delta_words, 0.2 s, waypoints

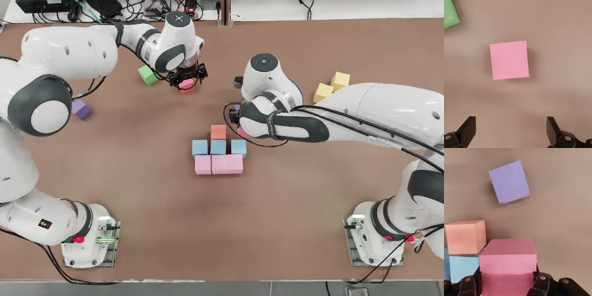R 83 889 426, -6 100 -2, 100 6 -2, 53. L -142 921 624, -3 100 3, 95 2 31, 86. Camera 1039, -1 94 35, 100 1 0

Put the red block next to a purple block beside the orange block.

R left 24 down 27 away 22 tipaway 1 ccw 2 tipright 4 close 41 L left 22 down 19 away 55 tipnear 2 ccw 4 tipright 2
